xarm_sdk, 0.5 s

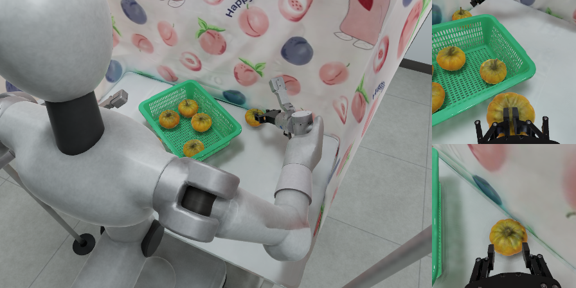R 575 -188 103, 54 61 -59, 74 -67 -2, 41. L 264 118 152, 39 -73 -56, -83 -54 13, 5. Camera -207 -351 960, 54 25 -80, 41 -91 0
right.set_servo_cartesian([574.5, -187.7, 103.0, -178.1, -54.1, 46.1])
right.set_gripper_position(499)
left.set_servo_cartesian([263.7, 118.2, 152.1, 167.3, -55.1, -46.4])
left.set_gripper_position(62)

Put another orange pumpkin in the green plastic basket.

right.set_servo_cartesian([574.6, -187.7, 103.1, -178.0, -54.0, 46.1])
right.set_gripper_position(509)
left.set_servo_cartesian([383.1, 89.4, 177.3, 169.9, -53.6, -45.4])
left.set_gripper_position(0)
